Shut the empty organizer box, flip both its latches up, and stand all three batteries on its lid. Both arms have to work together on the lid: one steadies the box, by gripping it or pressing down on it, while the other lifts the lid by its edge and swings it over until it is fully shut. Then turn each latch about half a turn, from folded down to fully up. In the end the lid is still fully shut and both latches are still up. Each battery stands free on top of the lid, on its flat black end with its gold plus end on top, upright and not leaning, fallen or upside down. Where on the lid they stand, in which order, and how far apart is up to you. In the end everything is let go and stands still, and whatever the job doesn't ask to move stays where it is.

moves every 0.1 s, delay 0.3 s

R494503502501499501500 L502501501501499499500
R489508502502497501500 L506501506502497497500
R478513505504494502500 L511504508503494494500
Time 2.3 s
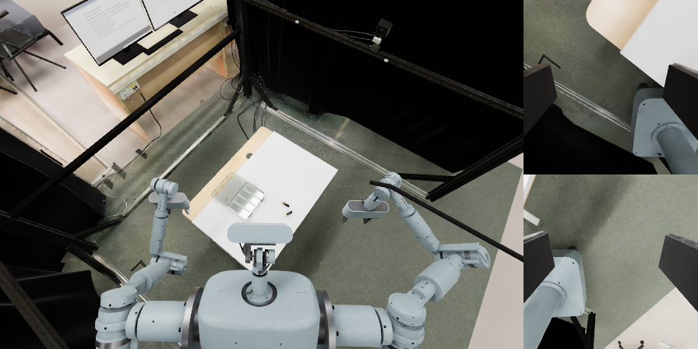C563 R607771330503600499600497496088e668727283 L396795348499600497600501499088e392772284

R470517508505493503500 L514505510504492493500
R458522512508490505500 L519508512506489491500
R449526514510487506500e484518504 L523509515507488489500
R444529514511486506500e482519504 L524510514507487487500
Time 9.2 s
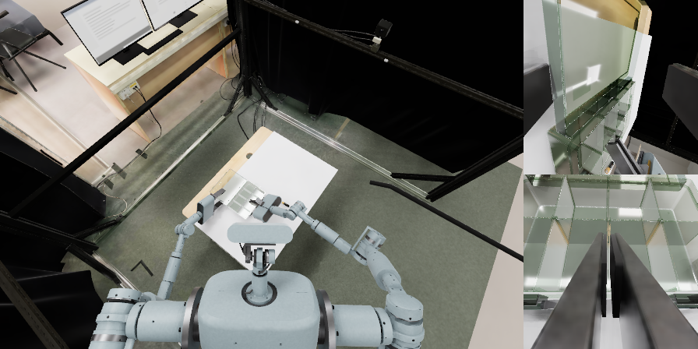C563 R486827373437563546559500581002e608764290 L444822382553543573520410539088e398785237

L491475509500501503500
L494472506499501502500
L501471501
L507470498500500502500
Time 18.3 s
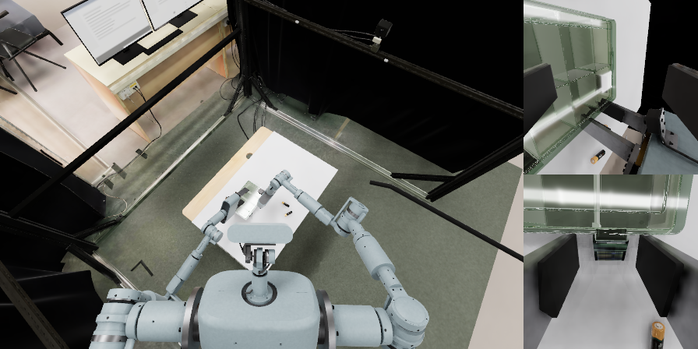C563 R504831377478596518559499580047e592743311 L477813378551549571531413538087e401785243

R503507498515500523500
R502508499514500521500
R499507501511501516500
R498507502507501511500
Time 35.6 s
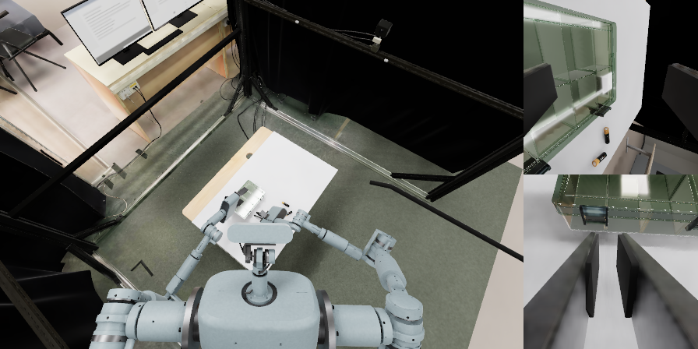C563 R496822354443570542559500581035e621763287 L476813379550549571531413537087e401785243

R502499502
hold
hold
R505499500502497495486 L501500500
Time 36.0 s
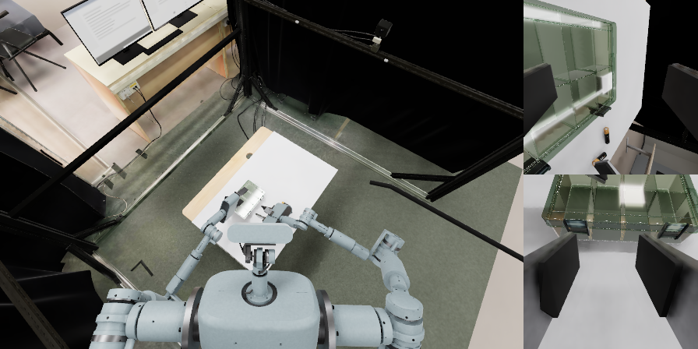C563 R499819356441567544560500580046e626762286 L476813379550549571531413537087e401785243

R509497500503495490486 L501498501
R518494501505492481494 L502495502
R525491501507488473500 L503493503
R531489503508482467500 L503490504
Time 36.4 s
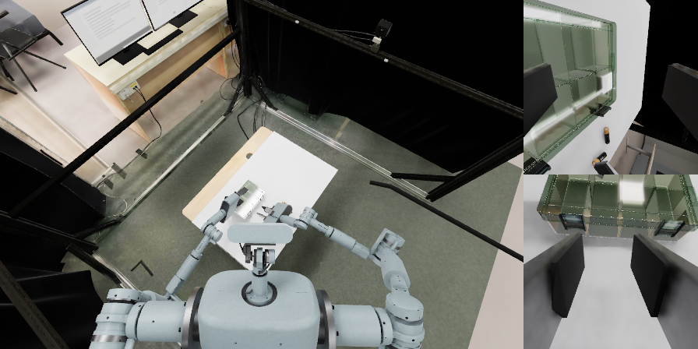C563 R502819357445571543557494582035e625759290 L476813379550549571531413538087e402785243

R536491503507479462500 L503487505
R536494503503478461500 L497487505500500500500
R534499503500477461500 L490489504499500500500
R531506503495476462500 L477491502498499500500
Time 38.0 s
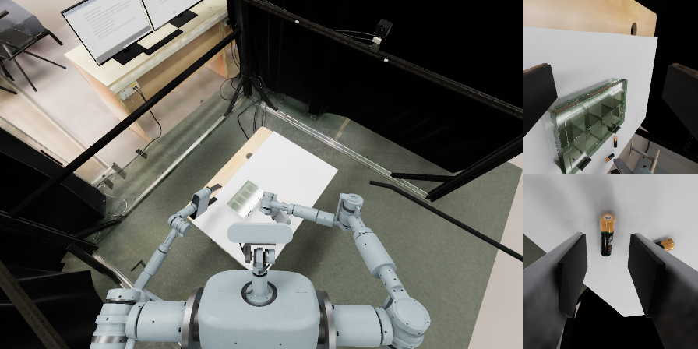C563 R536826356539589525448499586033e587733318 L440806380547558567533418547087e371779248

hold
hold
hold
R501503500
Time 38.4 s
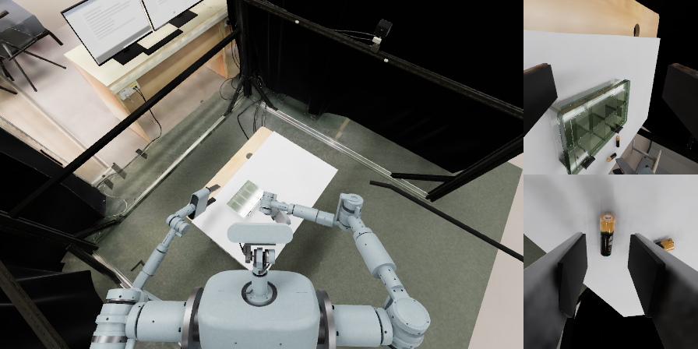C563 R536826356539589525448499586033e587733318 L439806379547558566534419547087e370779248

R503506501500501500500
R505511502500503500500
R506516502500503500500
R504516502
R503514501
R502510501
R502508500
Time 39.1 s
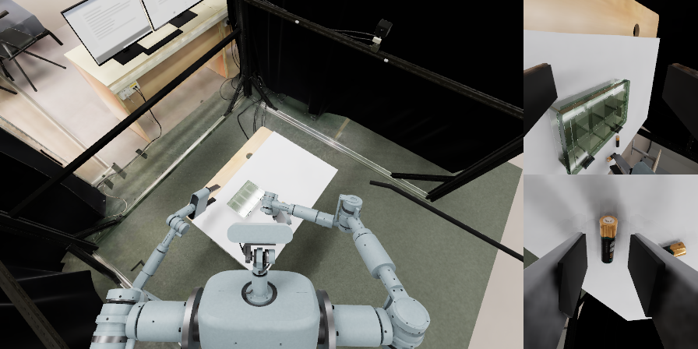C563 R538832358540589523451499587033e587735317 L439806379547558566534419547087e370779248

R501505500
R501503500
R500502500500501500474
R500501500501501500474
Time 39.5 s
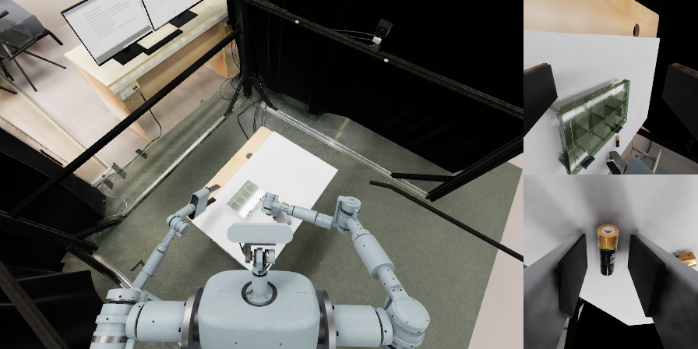C563 R539834358540588524450500587033e586736316 L439806379547558566534419547087e370779248

R501501499501501500489
R502503498501501500495e503506497
R500495499500500501495
R500492499500500501495
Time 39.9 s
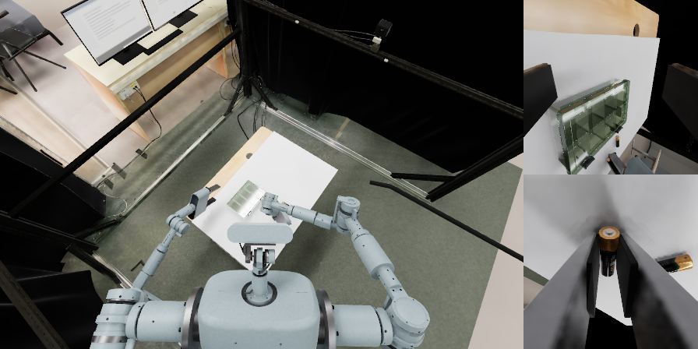C563 R538834358540589524450499587013e586736316 L439806379547558566534419547087e370779248

R499483501504504504490
R496474502508507509490
R490469506514512518490
R484466509519517525490
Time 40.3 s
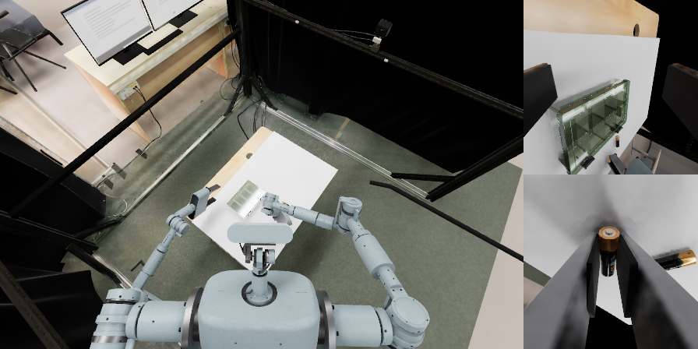C563 R538832357538589525453496588013e590736316 L439806379547558566534419547087e370779248

R476468512519520529490
R469472515518521533490
R462478518515521536490
R457483520513520537490
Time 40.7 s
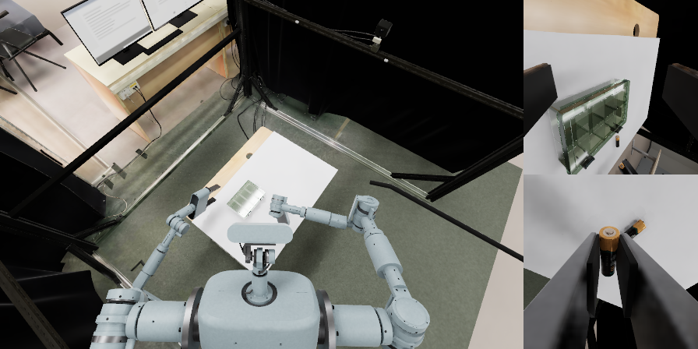C563 R531817362515589542483461590013e603737315 L439806379547558566534419547087e370779248

R455489522509519538490
R453494523506518539490
R457501525503516540490
R459507524501514541490
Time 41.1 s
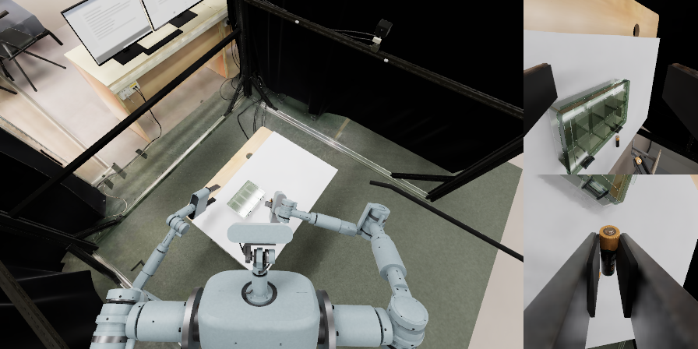C563 R511808371482578560536448578013e611746308 L439806379547558566534419547087e370779248

R469512522498512537490
R475516519497508533490
R486515513497505522490
R494516506497503512490
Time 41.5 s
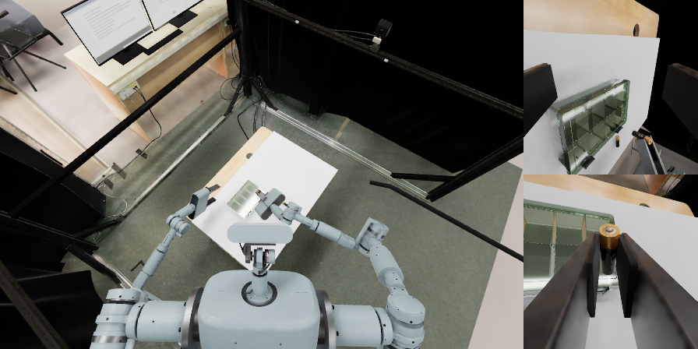C563 R494809383455556569574480564013e611759295 L439806379547558566534419547087e370779248

R497511503499502506490
R500509501
R500507499
R500506500
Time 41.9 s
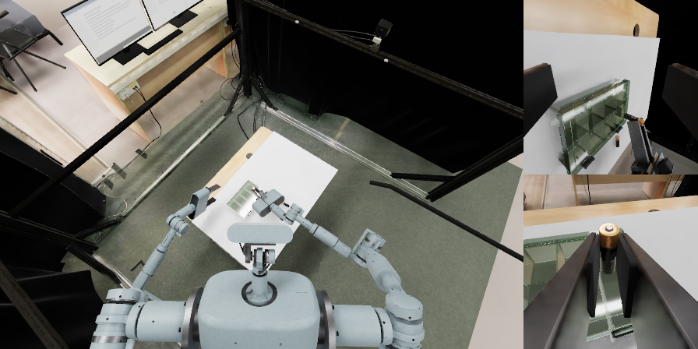C563 R490814387447546571580499560013e608766288 L439806379547558566534419547087e370779248

R500504500
R500502500
hold
hold
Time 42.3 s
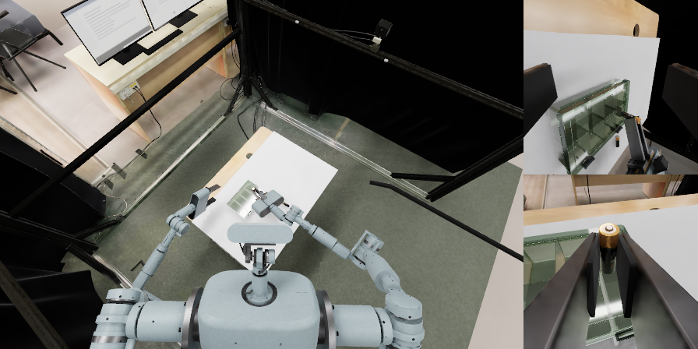C563 R490816387447546571580500560013e607767286 L439806379547558566534419547087e370779248

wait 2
R500501500
hold
R500502500
R500502500
R500502500
hold
R500501499500500500520
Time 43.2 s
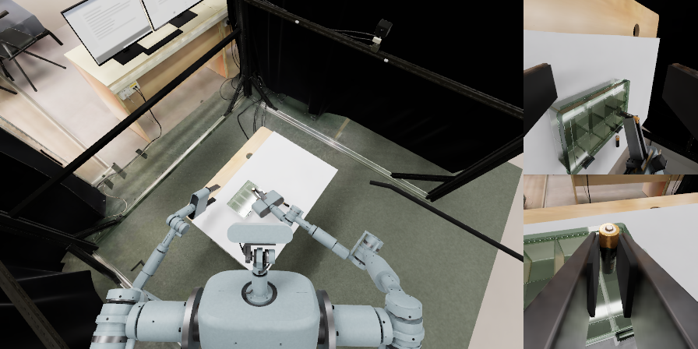C563 R490817387447546571580500560013e607767286 L439806379547558566534419547087e370779248

R500501500500500500520
R501499498500500500511
R503496497
R505491494
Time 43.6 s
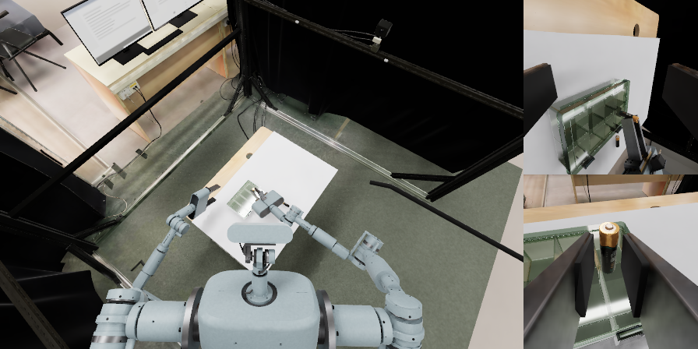C563 R490817387447546571580500560032e607767286 L439806379547558566534419547087e370779248

R507487491
R512483484497501502500
R516481478493502504500
R521484470483506512500
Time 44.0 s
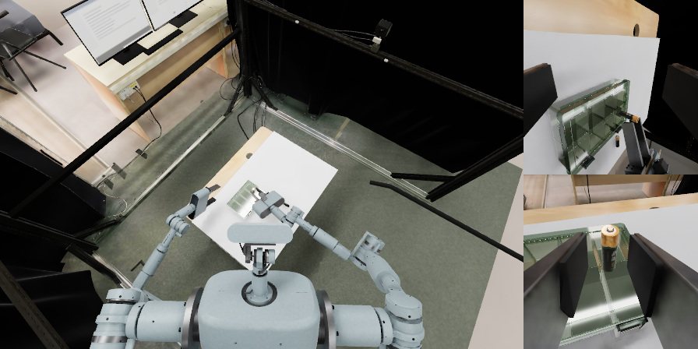C563 R491814384447546571580500560032e610767285 L439806379547558566534419547087e370779248

R524487464474510518500
R527494460468514520500
R527498458464516521500
R527503456462518519500
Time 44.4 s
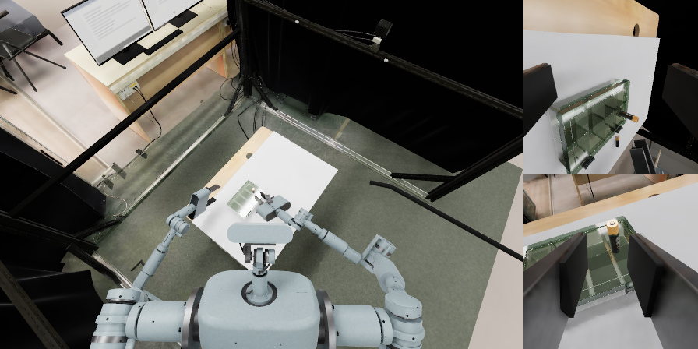C563 R499807372444553564582528549032e620768280 L439806379547558566534419547087e370779248

R527505457462519517500
R526508457462521515500
R527511458462522513500e516503478
R524513460462523511500e512502481
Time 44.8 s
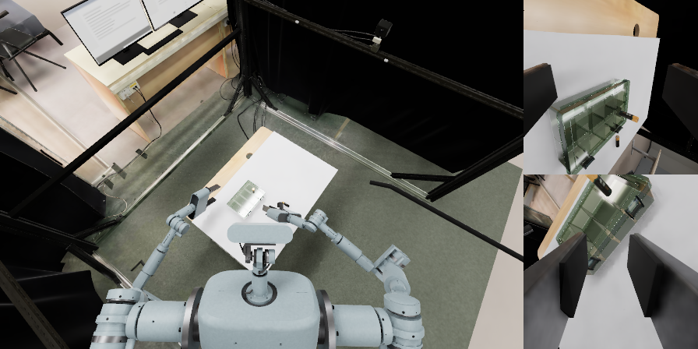C563 R509808353440566545574567499032e630769271 L439806379547558566534419547087e370779248

R524516463461523508500
R521518466461524506500
R520520470462525503500
R515521475464525501500
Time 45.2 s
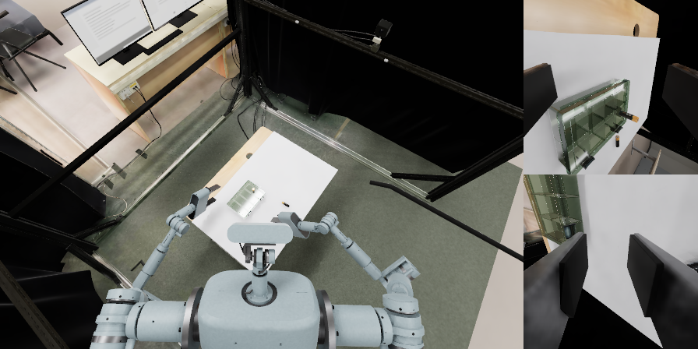C563 R519813335439576523550560438032e634771262 L439806379547558566534419547087e370779248

R512521480466524499500
R507516487475517499500
R504510493484511499500
R502505497493506499500
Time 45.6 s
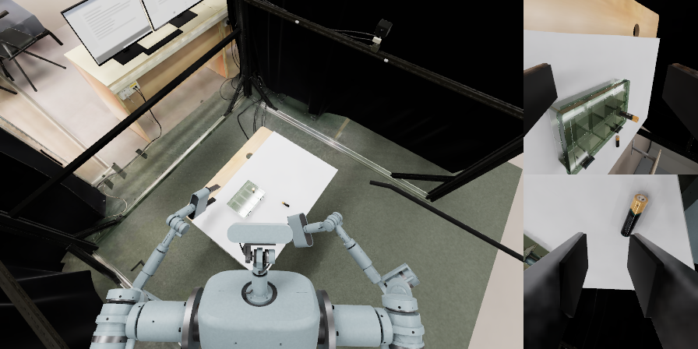C563 R527822323441581501518515403032e632773258 L439806379547558566534419547087e370779248

hold
hold
hold
hold
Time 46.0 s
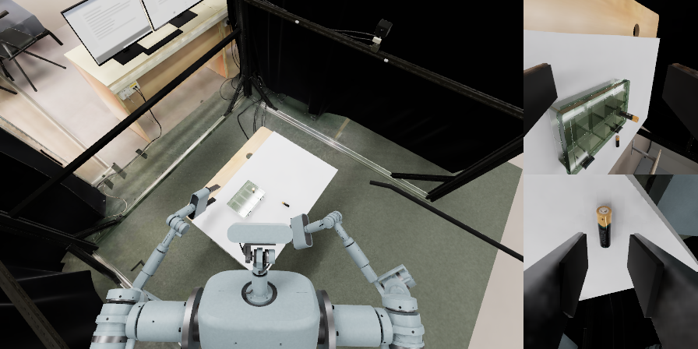C563 R528825321442581496508501400032e629775258 L439806379547558566534419547087e370779248

R498503500
R498506501
R496512501
R495517500
R494517499
R495515499
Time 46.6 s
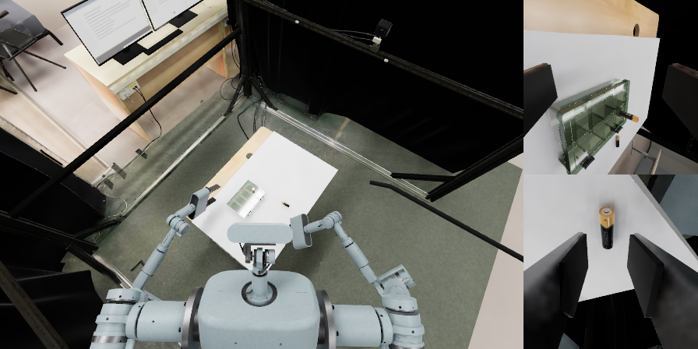C563 R527827322442581497507501400032e628775257 L439806379547558566534419547087e370779248

R496511499
R498508500
R499505500
R499503500
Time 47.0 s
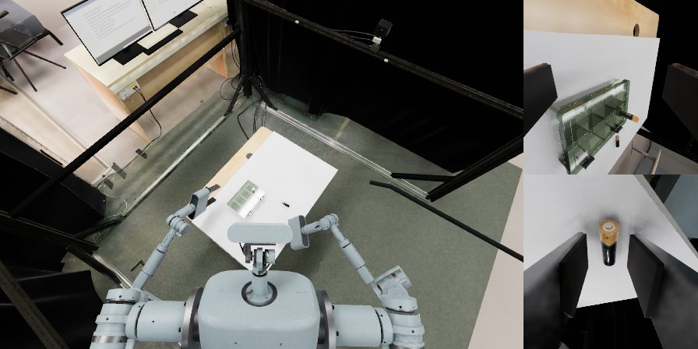C563 R525833322442581496507501400032e626776257 L439806379547558566534419547087e370779248

R500503500500500500475
R500500500500500500475
R500500500500500500490
R502499500500500500495
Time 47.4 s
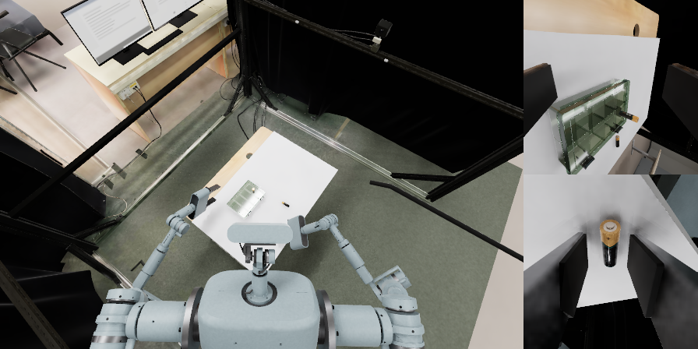C563 R525834323441581497507502400017e625776256 L439806379547558566534419547087e370779248

R501497499500500500495
R500499500500500500495
hold
hold
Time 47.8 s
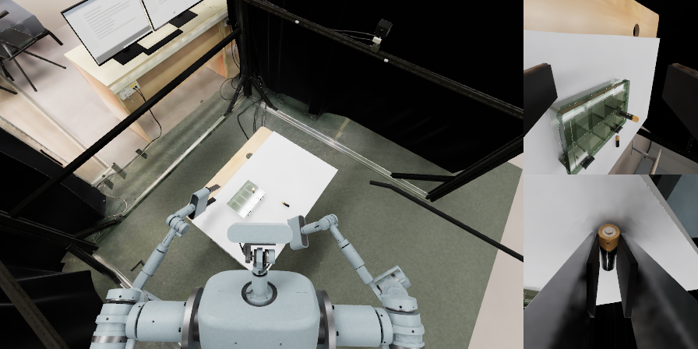C563 R525833322441581496507501400013e625776256 L439806379547558566534419547087e370779248

R500496500
R500491500
R499482502506494500490
R498475504512489501490
R494472510522481502490
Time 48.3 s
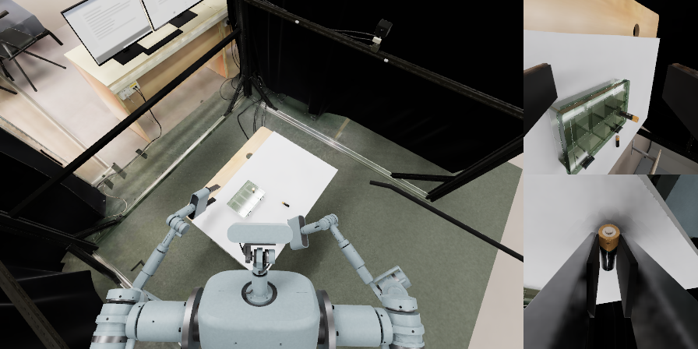C563 R525832322441581496507501400013e626776257 L439806379547558566534419547087e370779248

R490471515530474502490
R484472522533471501490
R479475528535470500490
R474479534536471498490
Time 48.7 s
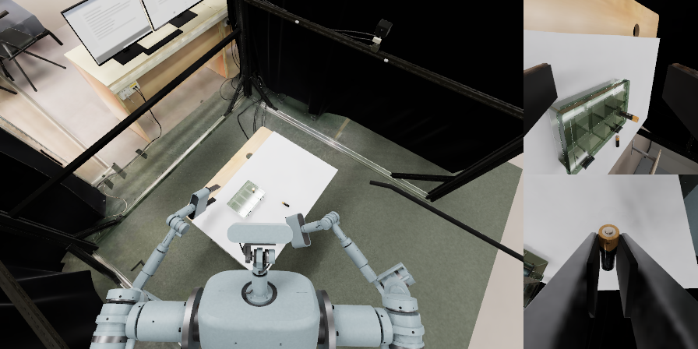C563 R522820326439579505533531411013e630773261 L439806379547558566534419547087e370779248

R471482538536472496490
R467485540536472495490
R465489543537473494490
R464494543537473492490
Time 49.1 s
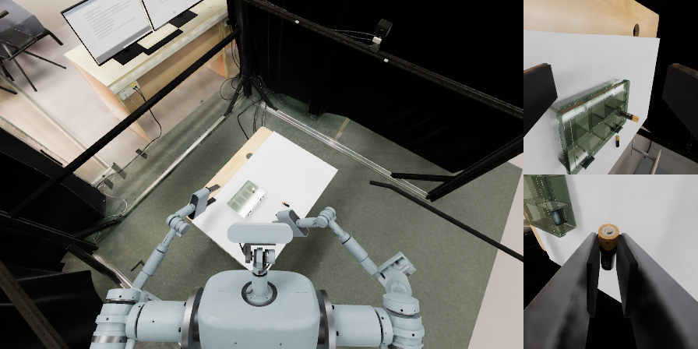C563 R512811340437575520566565461013e629769271 L439806379547558566534419547087e370779248

R464497542536474490490
R464500540537475488490
R465503538537476487490
R469508531535478486490
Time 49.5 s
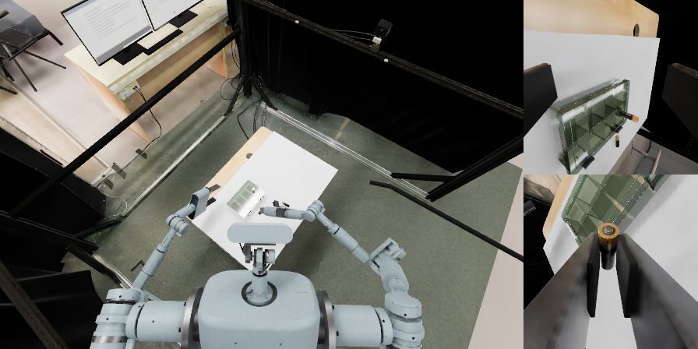C563 R498808359436568535577558528013e622765283 L439806379547558566534419547087e370779248

R472510527533480485490
R481512516523486489490
R488511510514491493490
R495510504507495497490
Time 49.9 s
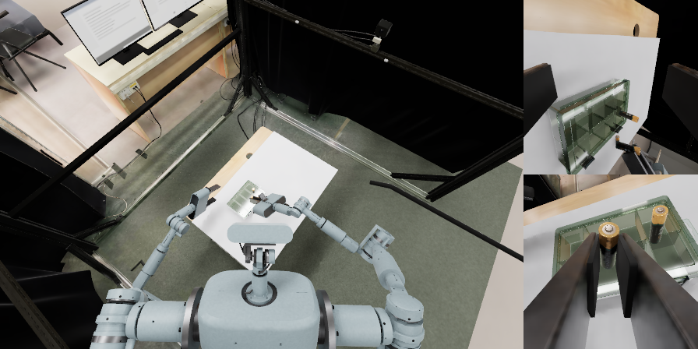C563 R485811373436560548567513573013e614761293 L439806379547558566534419547087e370779248

R499508501
R500508500
R500506500
R500504500
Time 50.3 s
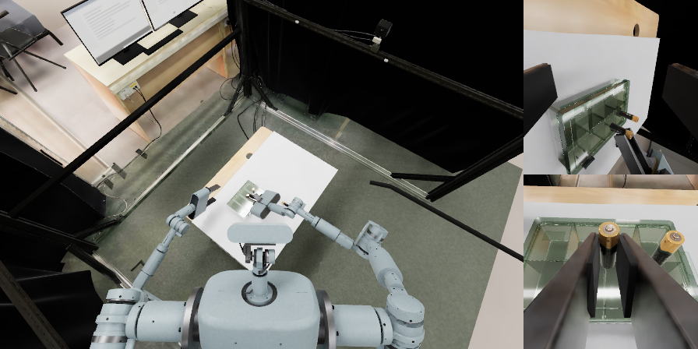C563 R482815376436558550562500579013e610760296 L439806379547558566534419547087e370779248

R500503500
hold
hold
hold
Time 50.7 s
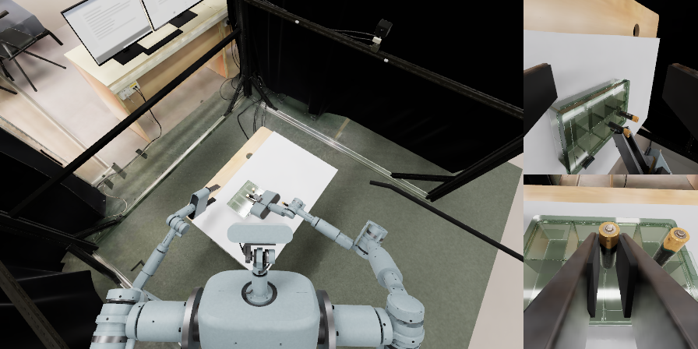C563 R482817377436557551562500579013e610760295 L439806379547558566534419547087e370779248

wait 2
R500501500
R500502500
R500502500
R500502500
hold
R500501500500500500520
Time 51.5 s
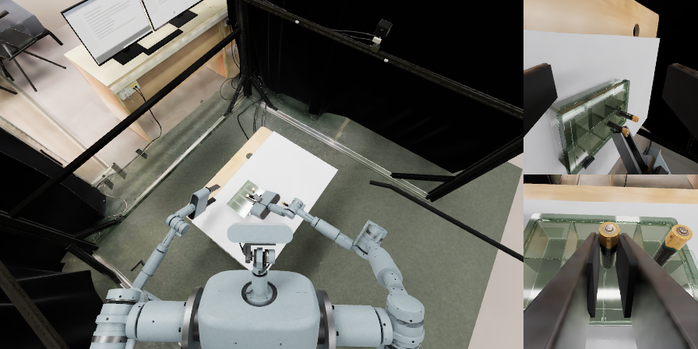C563 R482817377436557551562500579013e610760295 L439806379547558566534419547087e370779248

R500501500500500500520
R501498499500500500511
R502495498
R506491496
